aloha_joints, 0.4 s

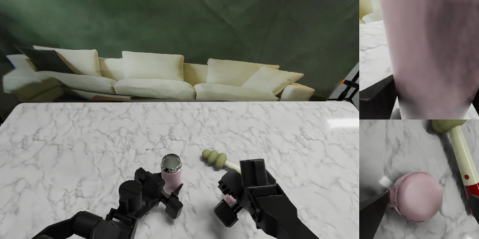R joints 6 88 49 -18 4 -35, 368 -196 65, 54 -1 -84, 54 -76 35, 86. L joints -19 119 38 64 22 6, 420 11 46, 72 -64 -26, -66 -75 -1, 61. Camera 83 -12 707, 68 0 -73, 0 -100 0
[-0.327, 2.072, 0.670, 1.121, 0.383, 0.113, 0.71, 0.106, 1.544, 0.862, -0.320, 0.065, -0.616, 1.00]

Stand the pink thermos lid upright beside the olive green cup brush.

[-0.327, 2.072, 0.670, 1.121, 0.383, 0.113, 0.54, 0.060, 1.635, 1.053, -0.573, -0.023, -0.924, 1.00]
